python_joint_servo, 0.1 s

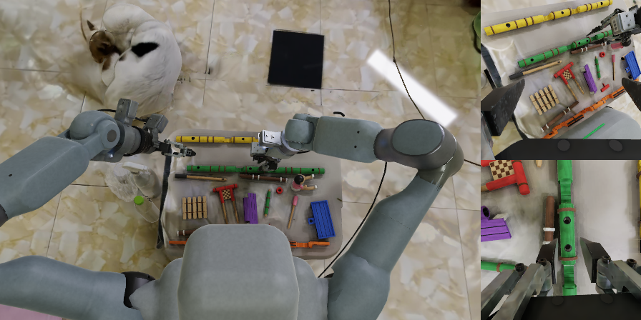R joints 48 59 -112 99 70 -20 -27, 440 -77 48, 1 34 -94, 100 -3 0, 27. L joints -101 -43 141 -118 -144 40 7, 405 153 278, 18 -50 -85, -35 -84 42, 101. Camera -4 -2 1285, 35 -1 -94, -1 -100 0
right.servo_j([0.837, 1.025, -1.952, 1.726, 1.221, -0.347, -0.470])
right.gripper.move(0.027)
left.servo_j([-1.757, -0.751, 2.458, -2.056, -2.521, 0.700, 0.117])
left.gripper.move(0.101)

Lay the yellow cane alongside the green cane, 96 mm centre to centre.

right.servo_j([0.837, 1.026, -1.953, 1.721, 1.220, -0.348, -0.472])
right.gripper.move(0.026)
